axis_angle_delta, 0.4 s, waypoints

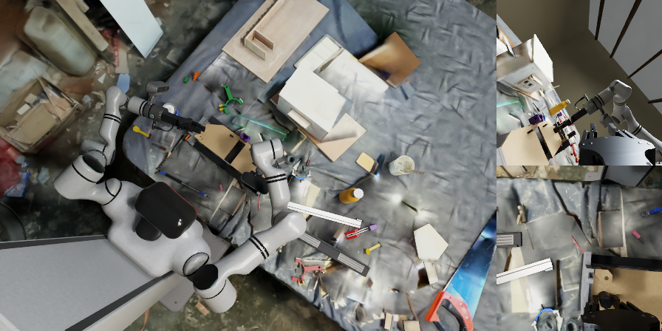R 372 -121 96, -1 0 -100, -12 99 0, 31. L 322 129 229, 28 -96 10, -52 -6 85, 29. Camera 179 -200 1321, 14 11 -98, 63 -78 0

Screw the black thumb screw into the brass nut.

right position: 0.0 0.0 0.0; rotation: 0.00 0.00 1.00 47.2; gripper: 3.1
left position: 0.0 0.0 0.0; rotation: 0.36 -0.12 -0.93 0.1; gripper: 2.9
